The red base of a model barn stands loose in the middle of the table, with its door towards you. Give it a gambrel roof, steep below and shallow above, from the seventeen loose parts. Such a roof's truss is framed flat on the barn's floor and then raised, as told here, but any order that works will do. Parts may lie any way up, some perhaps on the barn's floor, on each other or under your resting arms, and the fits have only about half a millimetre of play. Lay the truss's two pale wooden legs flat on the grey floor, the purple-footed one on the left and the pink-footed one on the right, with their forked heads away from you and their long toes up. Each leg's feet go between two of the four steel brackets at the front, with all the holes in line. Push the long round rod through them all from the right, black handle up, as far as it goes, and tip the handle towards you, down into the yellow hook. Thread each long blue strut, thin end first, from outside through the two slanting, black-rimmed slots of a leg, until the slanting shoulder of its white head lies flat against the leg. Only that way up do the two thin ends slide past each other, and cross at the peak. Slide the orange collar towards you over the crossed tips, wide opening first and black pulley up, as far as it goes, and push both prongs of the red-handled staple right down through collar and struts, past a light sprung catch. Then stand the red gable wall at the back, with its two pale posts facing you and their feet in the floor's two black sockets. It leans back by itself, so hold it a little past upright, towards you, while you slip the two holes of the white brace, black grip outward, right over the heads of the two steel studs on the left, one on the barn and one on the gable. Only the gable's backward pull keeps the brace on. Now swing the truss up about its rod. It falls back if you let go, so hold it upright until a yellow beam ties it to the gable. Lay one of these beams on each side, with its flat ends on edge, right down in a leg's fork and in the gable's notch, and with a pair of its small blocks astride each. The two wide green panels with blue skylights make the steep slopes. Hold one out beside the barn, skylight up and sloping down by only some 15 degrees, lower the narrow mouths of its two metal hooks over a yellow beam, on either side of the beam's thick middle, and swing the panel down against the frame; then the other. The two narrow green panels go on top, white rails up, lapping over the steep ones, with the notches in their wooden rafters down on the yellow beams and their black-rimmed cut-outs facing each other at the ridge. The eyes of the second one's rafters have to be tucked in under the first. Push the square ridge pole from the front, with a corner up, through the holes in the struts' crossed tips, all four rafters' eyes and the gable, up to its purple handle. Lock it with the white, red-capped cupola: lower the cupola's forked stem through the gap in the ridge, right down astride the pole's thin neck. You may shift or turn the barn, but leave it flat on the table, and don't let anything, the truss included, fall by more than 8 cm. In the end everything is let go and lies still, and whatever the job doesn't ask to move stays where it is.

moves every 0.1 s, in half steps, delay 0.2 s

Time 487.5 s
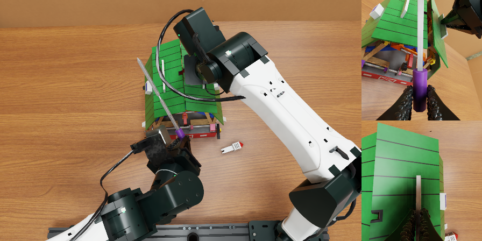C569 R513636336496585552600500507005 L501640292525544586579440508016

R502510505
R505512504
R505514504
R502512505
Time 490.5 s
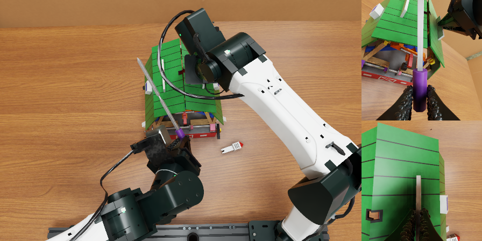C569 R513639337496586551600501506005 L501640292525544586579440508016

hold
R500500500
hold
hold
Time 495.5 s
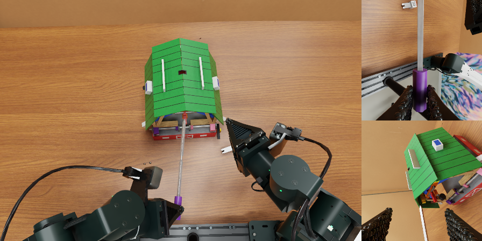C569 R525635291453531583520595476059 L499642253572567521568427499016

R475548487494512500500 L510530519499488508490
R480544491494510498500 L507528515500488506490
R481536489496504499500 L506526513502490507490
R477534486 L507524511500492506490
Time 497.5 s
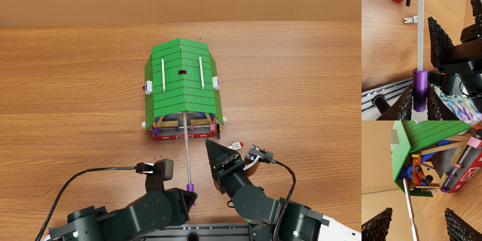C569 R516645286454533583519594473059 L506646258567567531569428505016

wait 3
L499502502
L501502504
L502502507
L502502507501502503490
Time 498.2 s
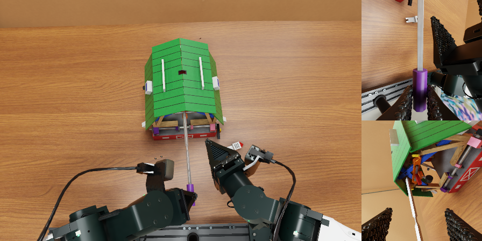C569 R516645286454533583519594473059 L506647258567568531570428506016

L500502506
L501500504
L501498504
L501498504
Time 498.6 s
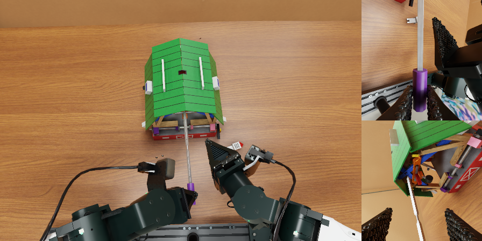C569 R516645286454533583519594473059 L506648259566568531571429506016

L501496504
L501498504
L501496504
L501496504
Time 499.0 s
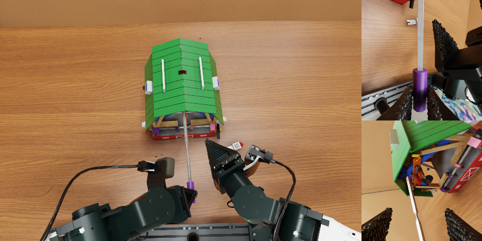C569 R516645286454533583519594473059 L506648260566568532571430506016

L501496503
L502494501
L503494499
L503494499
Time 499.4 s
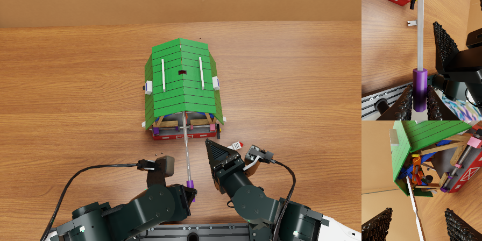C569 R516645286454533583519594473059 L506648261566569532571430506016

L502494501
L502494501
L502494501
L503494499
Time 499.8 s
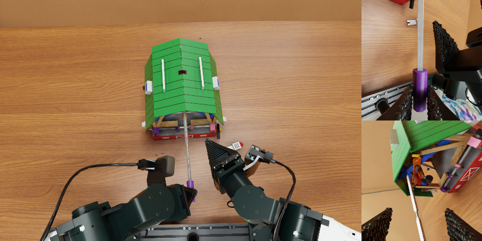C569 R516645286454533583519594473059 L506648261566569531571430505016

L502494501
L502494501
L502494501
L502494501
L502494501
L502494501
L502494501
L502496501
hold
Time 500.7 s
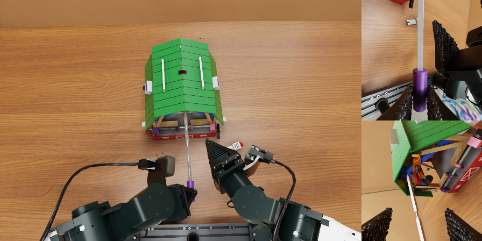C569 R516645286454533583519594473059 L506648260566569530571430505016

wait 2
L500498500
L499498502
L499500502
L499502504
L498502506
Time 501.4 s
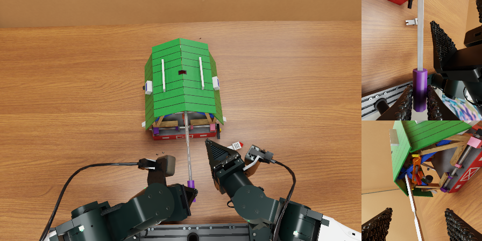C569 R516645286454533583519594473059 L506647261567568531570429505016

L498502506
L499500504
L501500504
L501500504
L500500506
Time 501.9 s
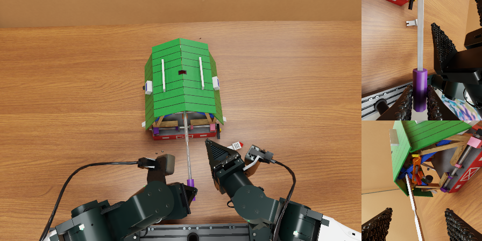C569 R516645286454533583519594473059 L506648261566568531570429505016

L498500506
L498498506
L499498504
L501500504
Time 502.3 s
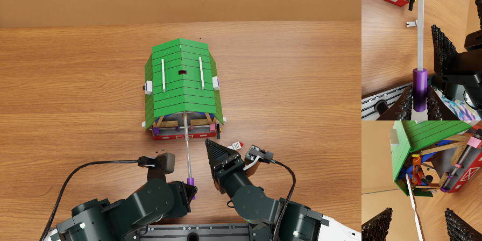C569 R516645286454533583519594473059 L506648262566568531570429505016

L501500504
L498500506
L498500506
L498500506
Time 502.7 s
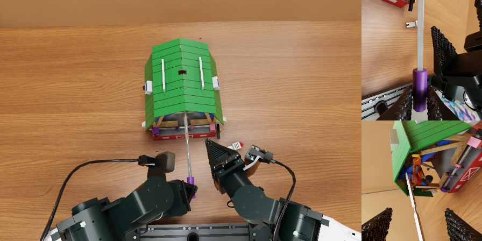C569 R516645286454533583519594473059 L506648263566568531570429505016

L498500506
L500500506
L499500508502500501490
L499500508
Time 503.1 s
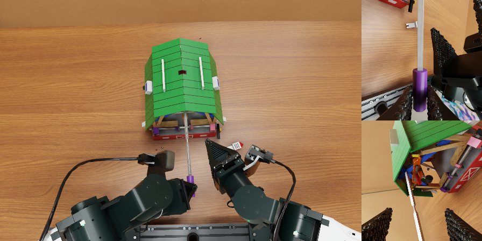C569 R516645286454533583519594473059 L506647264566568531570429505016

L498500506
L498500506
L497500508
L499500508
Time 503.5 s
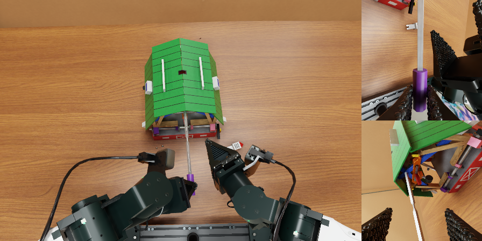C569 R516645286454533583519594473059 L506648264566568531570429505016

L499500508
L499500508
L497500508
L497500508
